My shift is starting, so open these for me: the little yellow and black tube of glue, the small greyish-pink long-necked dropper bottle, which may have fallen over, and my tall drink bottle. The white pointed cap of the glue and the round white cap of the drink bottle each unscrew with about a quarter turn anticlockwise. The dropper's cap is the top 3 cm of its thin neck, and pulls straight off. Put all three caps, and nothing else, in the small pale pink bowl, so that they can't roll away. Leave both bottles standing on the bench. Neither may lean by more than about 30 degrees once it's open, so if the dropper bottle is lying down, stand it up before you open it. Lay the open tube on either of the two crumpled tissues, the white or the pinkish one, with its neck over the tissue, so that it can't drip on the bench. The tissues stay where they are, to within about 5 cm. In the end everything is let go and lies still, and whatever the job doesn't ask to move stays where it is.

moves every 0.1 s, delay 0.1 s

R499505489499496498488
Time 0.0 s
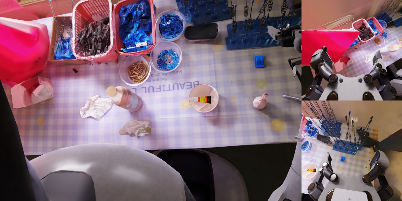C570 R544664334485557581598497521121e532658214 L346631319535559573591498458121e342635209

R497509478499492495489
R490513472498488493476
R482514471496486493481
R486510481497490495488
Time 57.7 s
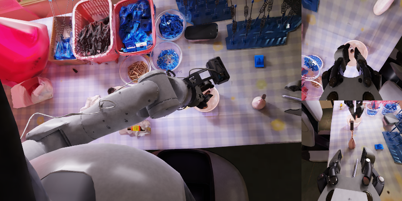C570 R540693287409540509509500600061e580603239 L491703296541589518539501408011e390648258

L501505500
L501506500
L501505499
L501503499
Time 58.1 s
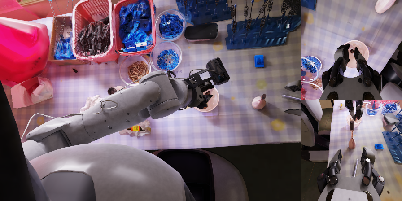C570 R540693287409540509509500600061e580603239 L491705296541589518539501408011e390648258

L501501499500500500514
L501500499501500500510
L501500499501500500508
hold
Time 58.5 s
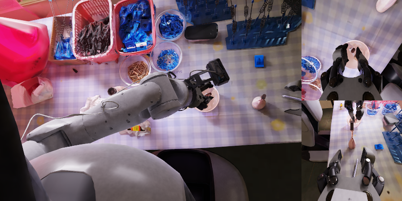C570 R540693287409540509509500600061e580603239 L491706296541589519539502408021e390649257

hold
hold
hold
hold
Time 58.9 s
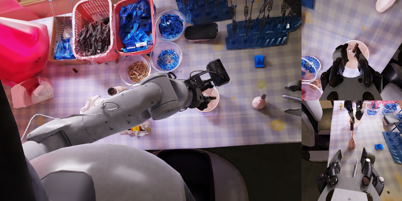C570 R540693287409540509509500600061e580603239 L491706296541589519539502408021e390649257

hold
hold
hold
hold
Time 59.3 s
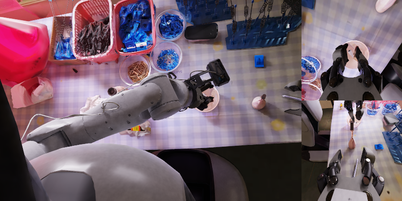C570 R540693287409540509509500600061e580603239 L491706296541589519539502408021e390649257

hold
hold
L498488499
L495476498
L491462499500500499528
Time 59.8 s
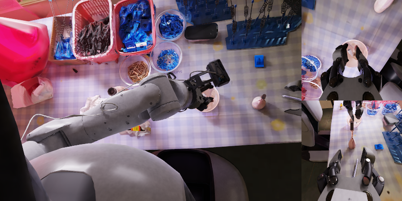C570 R540693287409540509509500600061e580603239 L490701295541589519538502408021e389648258

L488454499500500498528
L490457499501500498530
L492465499501500500515
L496482500500500500508e495492513
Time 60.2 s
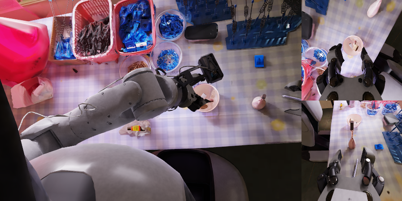C570 R540693287409540509509500600061e580603239 L486686293542589519538501408058e386647260

L499493502e496493510
L497501503
L498501501
hold
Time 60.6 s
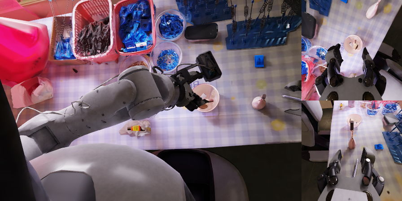C570 R540693287409540509509500600061e580603239 L486684294543588519539501408059e385646262

hold
hold
hold
hold
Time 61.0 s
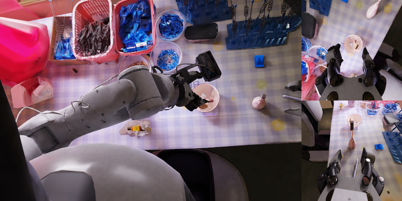C570 R540693287409540509509500600061e580603239 L486684294543588519539501408059e385646262

hold
hold
hold
hold
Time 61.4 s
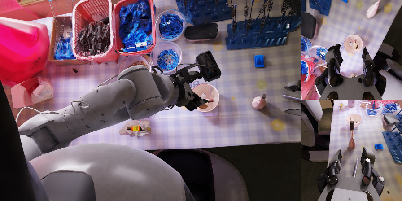C570 R540693287409540509509500600061e580603239 L486684294543588519539501408059e384646262

hold
hold
hold
hold
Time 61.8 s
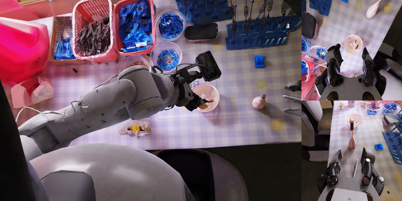C570 R540693287409540509509500600061e580603239 L486684294543588519539501408059e384646262

done
